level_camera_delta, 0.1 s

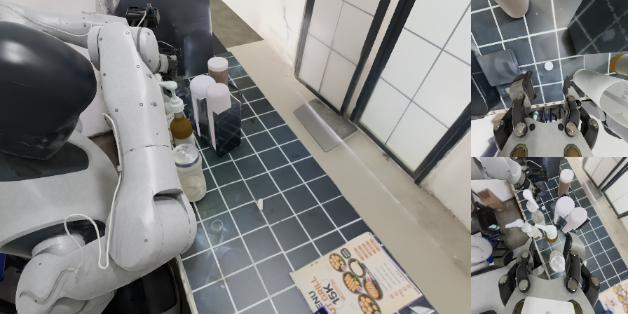R -196 419 647, 0 64 76, 100 0 0, 59. L -272 695 951, 42 90 10, 23 -1 -97, 54. Camera 852, -1 77 64, 100 1 0

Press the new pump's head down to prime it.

done
